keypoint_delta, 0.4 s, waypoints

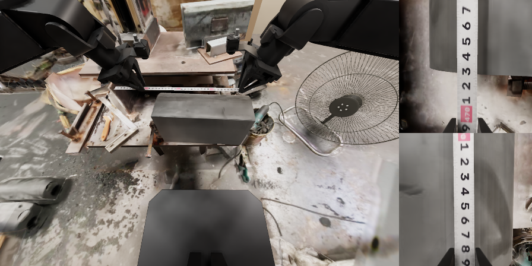R 123 253 300, -35 94 1, 5 1 100, 15. L -177 255 312, 35 93 14, -4 16 -99, 15. Base. Camera 466, -1 86 50, 100 1 0

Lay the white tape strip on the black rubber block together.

R541498482500500515499500486 L541498483500498515499502486 B500500500
